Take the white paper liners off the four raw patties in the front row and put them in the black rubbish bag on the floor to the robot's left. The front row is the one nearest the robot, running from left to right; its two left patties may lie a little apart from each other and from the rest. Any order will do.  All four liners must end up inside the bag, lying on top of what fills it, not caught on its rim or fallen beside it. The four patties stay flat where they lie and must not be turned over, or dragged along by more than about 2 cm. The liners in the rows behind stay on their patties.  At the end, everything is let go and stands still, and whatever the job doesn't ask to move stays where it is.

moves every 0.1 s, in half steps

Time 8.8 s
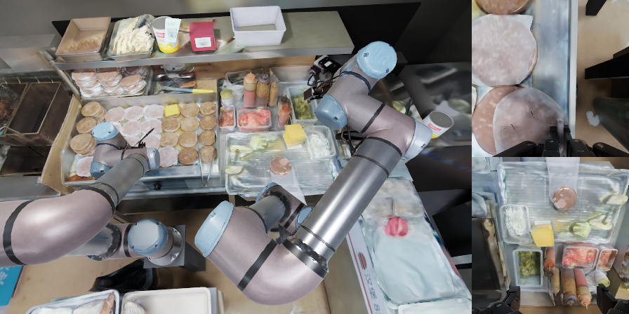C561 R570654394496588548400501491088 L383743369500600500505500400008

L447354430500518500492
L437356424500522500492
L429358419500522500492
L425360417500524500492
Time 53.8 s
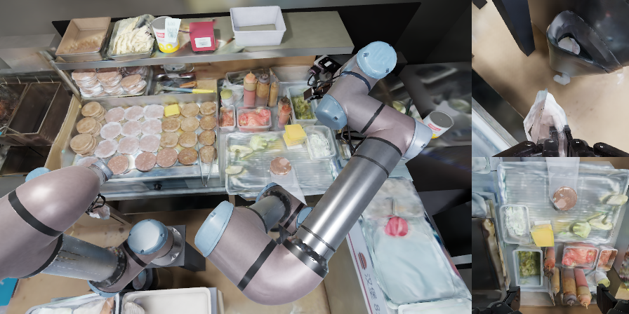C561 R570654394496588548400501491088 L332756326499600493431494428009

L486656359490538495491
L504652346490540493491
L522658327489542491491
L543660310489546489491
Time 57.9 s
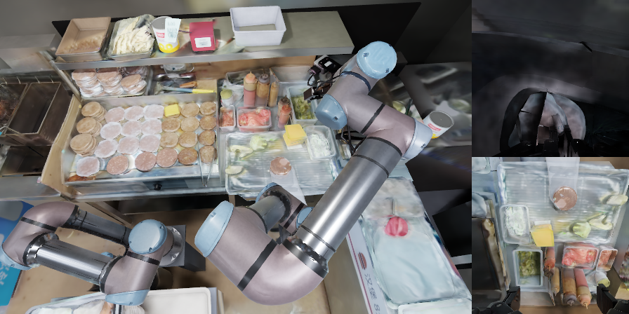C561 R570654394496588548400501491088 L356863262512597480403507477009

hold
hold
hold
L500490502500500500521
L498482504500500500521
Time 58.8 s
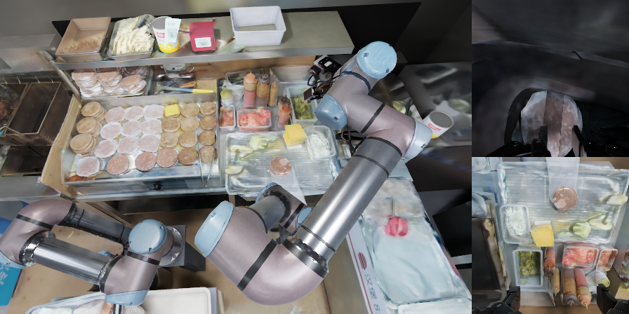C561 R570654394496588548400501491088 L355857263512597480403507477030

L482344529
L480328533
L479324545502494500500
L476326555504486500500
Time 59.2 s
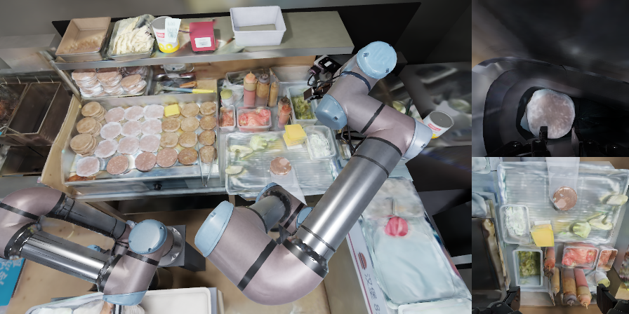C561 R570654394496588548400501491088 L352837267512597481403507477030

L475332568508472501500
L472340580512460503500
L470346592516450503500
L469350602518444503500
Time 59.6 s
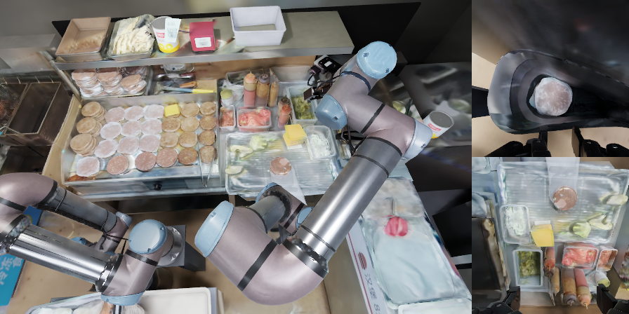C561 R570654394496588548400501491088 L348818276513598487407508463030

L476386581514456503500
L476388587514456501500
L474386590514454501500
L467378604512452505500
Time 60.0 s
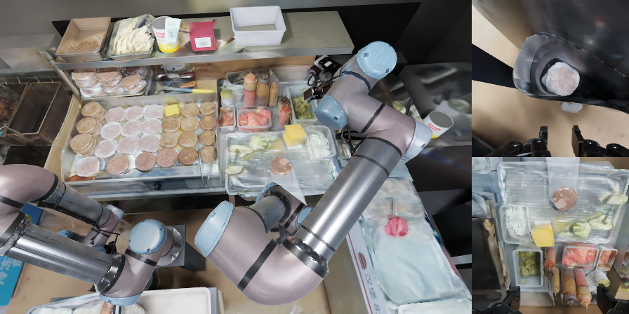C561 R570654394496588548400501491088 L345805285514599495415509448030

L464370616507448509500
L459368626503448512500
L469400598501462510500
L469400602499462510500
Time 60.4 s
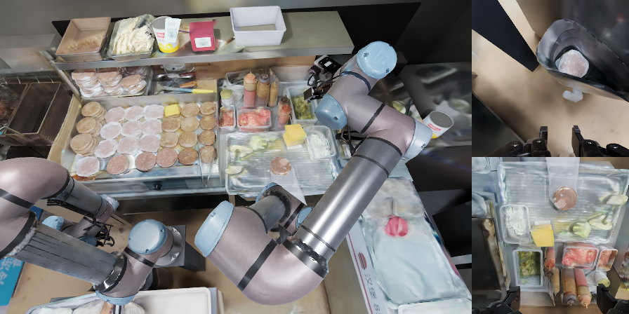C561 R570654394496588548400501491088 L340788300511599500429508430030

L467400606499462512500
L462390618497458512500
L459382628497456514500
L457378633497454514500
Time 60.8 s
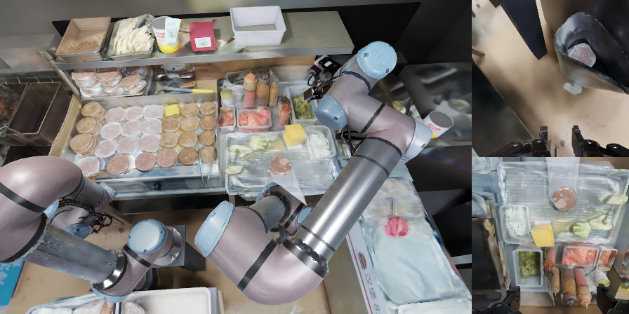C561 R570654394496588548400501491088 L336778312507600501440505420030

L467406604497464512500
L465406606497464510500
L460406610497464508500
L454400621498460506500
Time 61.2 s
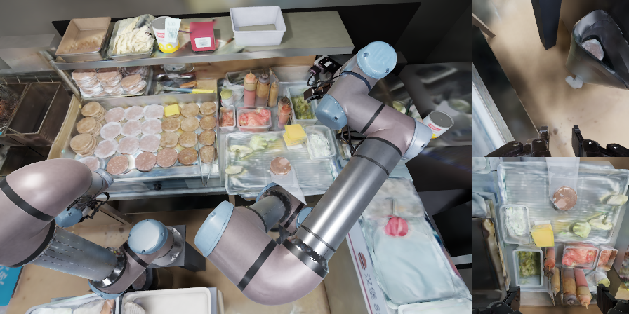C561 R570654394496588548400501491088 L331764327501600500456501410030

L447394633500458504500
L459416605500468502500
L456416609500466502500
L454414613500466500500
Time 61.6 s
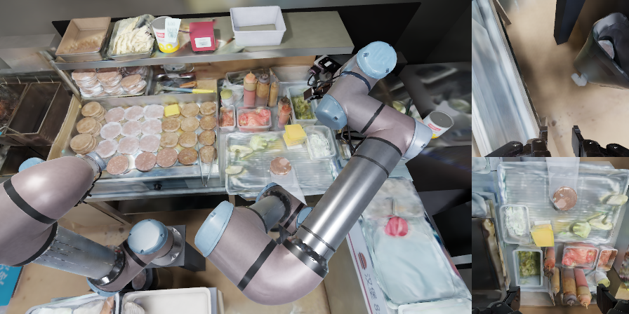C561 R570654394496588548400501491088 L325753341500600500470500405030

L447406625500462500500
L443400634500458500500
L440396640500456500500
L454420609500466500500
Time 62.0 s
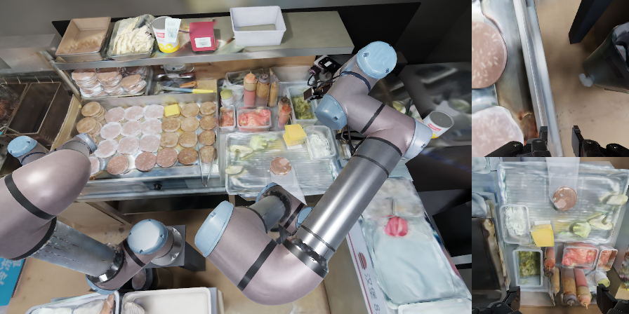C561 R570654394496588548400501491088 L318741356500600500487500401030

L454420611500466500500
L469444578500476500500
L478462555500484500500
L490478533500492500500
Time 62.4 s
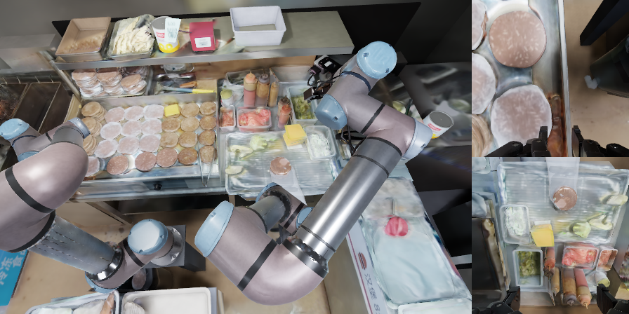C561 R570654394496588548400501491088 L314734366500600500498500400030

L495490518
L499496510
L500498506
hold
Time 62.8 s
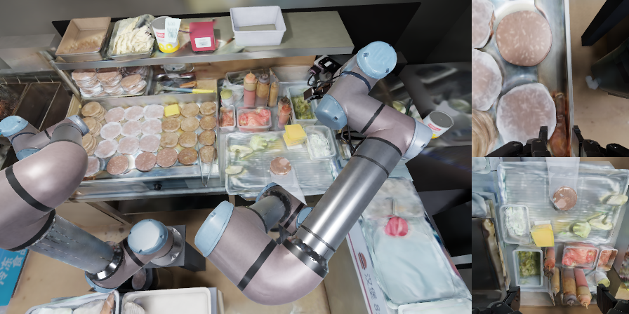C561 R570654394496588548400501491088 L313733368500600500499500400030

hold
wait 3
L500528502
L497584512
L501638516
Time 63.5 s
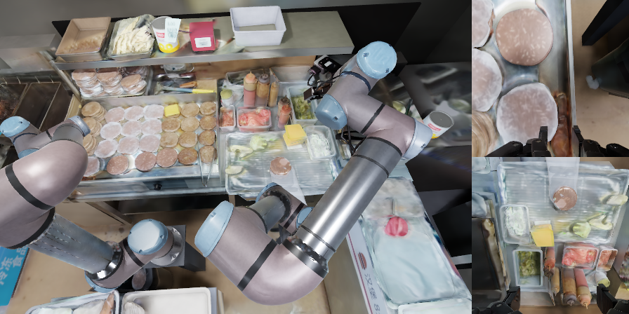C561 R570654394496588548400501491088 L313736369500600500499500400030

L503652516
L503622510
L504580506
L502544502
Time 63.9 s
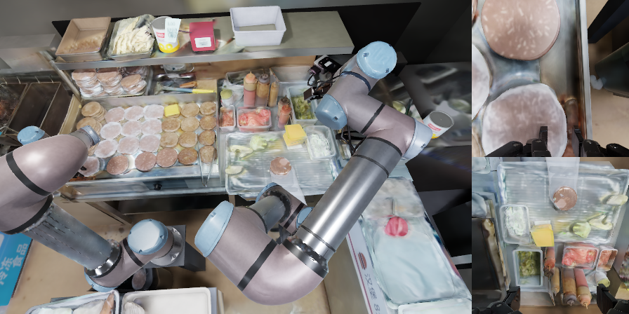C561 R570654394496588548400501491088 L313751371500600500499500400030

L502522500
L500510500
L500506498
hold
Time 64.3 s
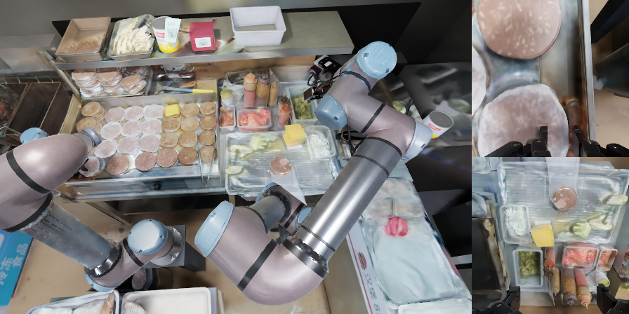C561 R570654394496588548400501491088 L314753371500600500499500400030

hold
hold
hold
hold
L500498500500500500470
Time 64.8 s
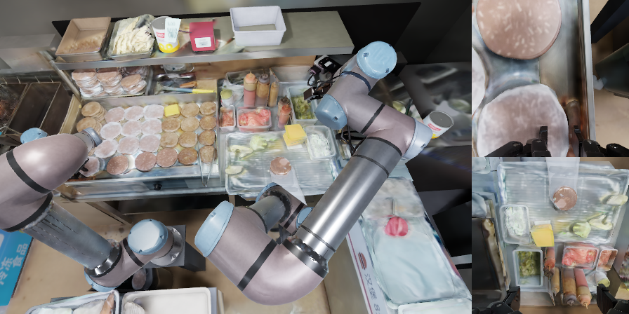C561 R570654394496588548400501491088 L314754371500600500499500400030

L500498500500500500470
L500498500500500500470
hold
L500498500500500500480
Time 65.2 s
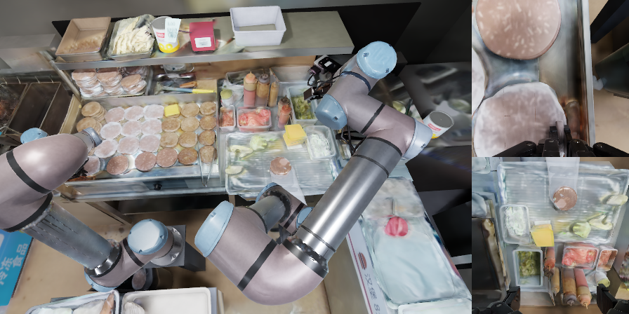C561 R570654394496588548400501491088 L314754370500600500499500400009

L502498502500500500492
L502498502500500500492
L502498502500500500492
L500482498
L498466494
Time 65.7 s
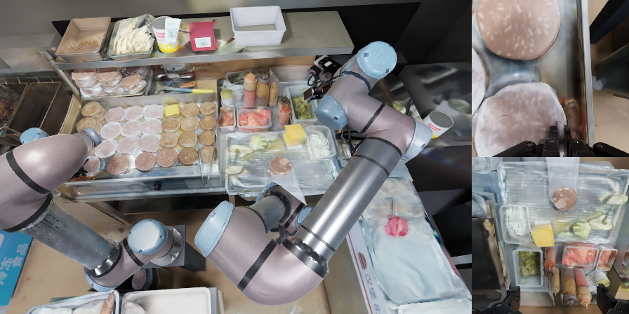C561 R570654394496588548400501491088 L314753370500600500499500400009

L500428474
L501396456
L502388440500512500492
L503388432500524500492
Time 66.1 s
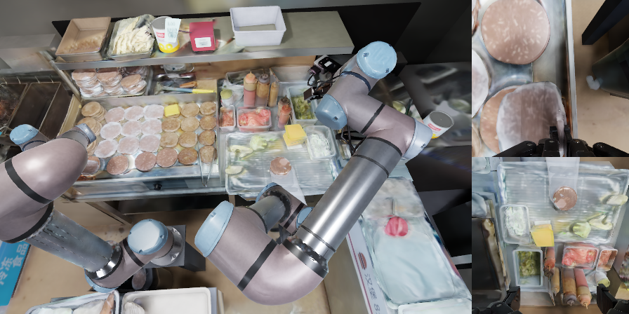C561 R570654394496588548400501491088 L314742366500600500497500400009

L503394420500538500492
L504400412500548500492
L505402400500554500492
L507402392500558500492
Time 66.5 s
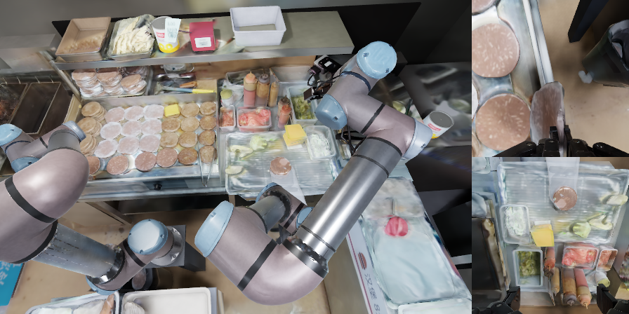C561 R570654394496588548400501491088 L314731358500600500482500402008

L508402384500558500492
L510400380500560500492
L508426408500546500492
L506450436500532500492
